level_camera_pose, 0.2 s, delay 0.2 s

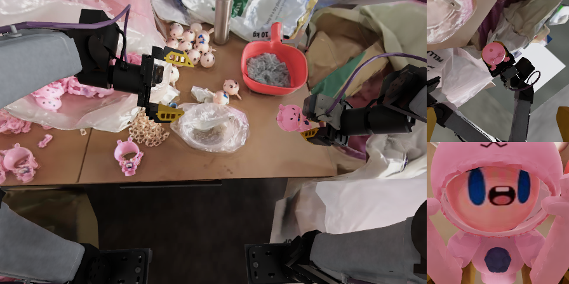R 251 436 255, -54 77 34, 24 -24 94, 32. L -51 346 287, 95 30 2, 21 -73 65, 92. Camera 547, 3 90 43, 100 -4 0
R563609314446577534524476594032 L487586322595530502521427565092

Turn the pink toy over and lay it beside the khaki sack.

R570620313456588519526493596021 L487586322595530502521427565093
